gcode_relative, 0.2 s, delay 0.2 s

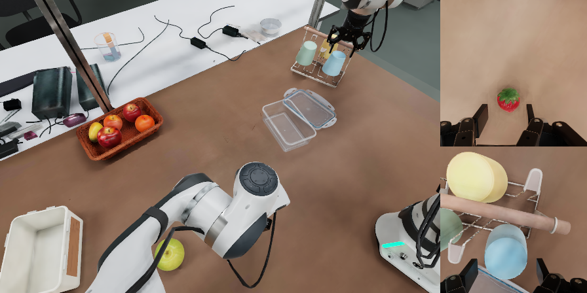R 591 -898 166, 1 0 -100, -83 -56 -1, 76. L 297 -179 42, 3 -5 -100, -84 -54 1, 53. Camera 168 -5 773, 46 -31 -83, -57 -82 -1

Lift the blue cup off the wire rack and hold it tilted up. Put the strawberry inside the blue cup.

T1 G91 G1 X0.2 Y0.2 Z-1.1 A0.0 B0.0 C0.0 S71.8
T2 G91 G1 X-0.2 Y-0.1 Z-2.7 A0.0 B0.0 C0.0 S52.1
